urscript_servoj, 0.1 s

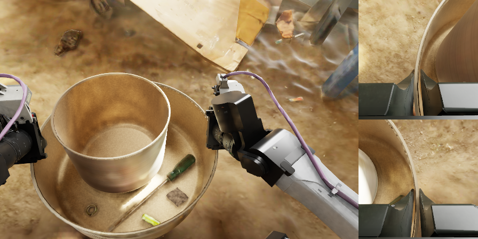R joints 29 67 62 -37 20 23, 305 -140 309, 78 5 -63, 0 -100 -8, 8. L joints 6 63 63 -39 6 4, 310 276 325, 78 -3 -63, -2 -100 2, 8. Camera 1 23 829, 55 -14 -82, -14 -99 7
servoj([0.5076, 1.1739, 1.0854, -0.6375, 0.3404, 0.3943]) # right
rq_move(230) # right
servoj([0.0970, 1.0944, 1.0972, -0.6856, 0.0966, 0.0621]) # left
rq_move(231) # left

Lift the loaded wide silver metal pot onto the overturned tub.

servoj([0.5059, 1.1581, 1.0798, -0.6392, 0.3477, 0.4056]) # right
rq_move(255) # right
servoj([0.0910, 1.0882, 1.0936, -0.6748, 0.0990, 0.0621]) # left
rq_move(255) # left
